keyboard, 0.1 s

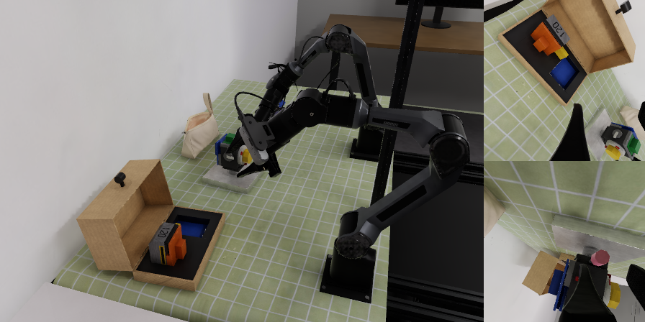R 21 672 1222, -47 59 -65, 88 27 -39, 42. L -12 486 801, -71 68 17, -41 -60 68, 53. Camera 745, 0 52 86, 100 0 0

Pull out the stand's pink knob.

R> a1 f2 s1 x1
